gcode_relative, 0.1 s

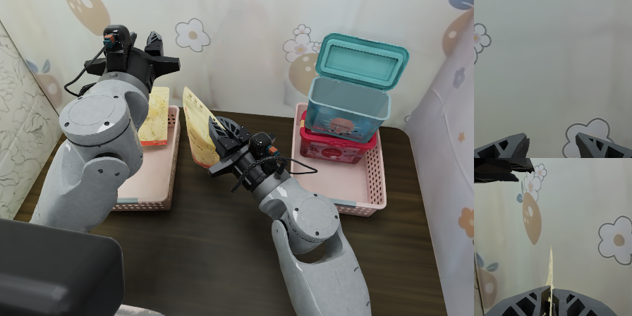R 415 -8 248, 66 74 13, 75 -64 -16, 3. L 497 133 366, 98 19 -10, 19 -98 0, 29. Camera 47 -128 703, 54 11 -83, 18 -98 -2

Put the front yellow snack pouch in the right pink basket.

T1 G91 G1 X-1.5 Y-15.2 Z-1.1 A0.1 B0.3 C-3.1 S0.0
T2 G91 G1 X0.0 Y0.0 Z0.0 A0.0 B0.0 C0.0 S30.1
